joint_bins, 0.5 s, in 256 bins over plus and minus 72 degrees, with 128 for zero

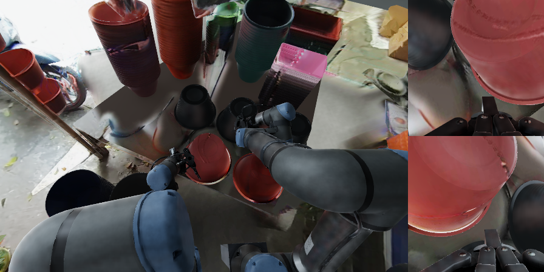R joints -91 -119 -112 -28 124 -122, 596 -199 237, 18 56 -81, 79 40 45, 0. L joints -80 -104 -151 17 74 73, 457 72 238, 56 -18 -81, -79 -41 -46, 0. Camera 126 -4 1070, 47 -4 -88, -4 -100 2

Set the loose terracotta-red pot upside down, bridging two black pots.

131 114 118 158 126 140 0 130 94 132 155 122 136 1
